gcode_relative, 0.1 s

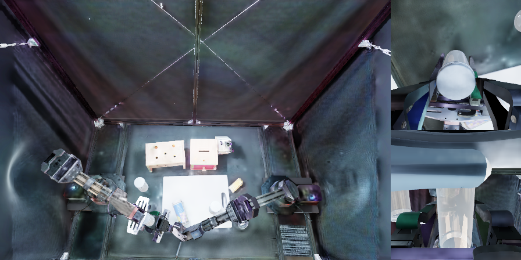R -131 239 60, 33 93 -16, -94 33 0, 46. L -134 229 131, -1 -1 -100, 97 -24 0, 53. Camera -229 18 1237, 45 -2 -89, 1 -100 2

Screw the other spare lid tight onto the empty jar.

T1 G91 G1 X-0.1 Y0.2 Z0.6 A0.0 B0.0 C0.0 S35.9
T2 G91 G1 X0.0 Y0.4 Z-1.1 A0.0 B0.0 C0.0 S12.6
